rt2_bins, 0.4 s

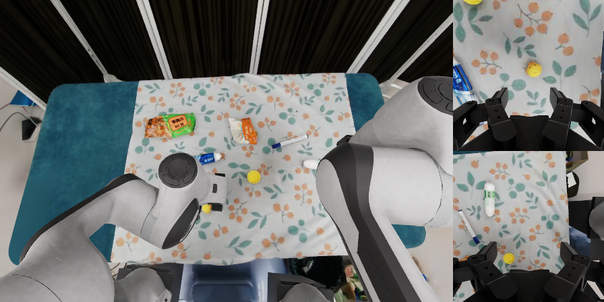R 328 -252 309, -3 -3 -100, -100 0 3, 85. L 283 94 129, 2 0 -100, -100 0 -2, 58. Camera 156 -6 870, 36 4 -93, 9 -100 -1

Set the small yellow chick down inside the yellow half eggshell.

0 128 128 128 128 128 128 0 126 123 113 128 127 128 81
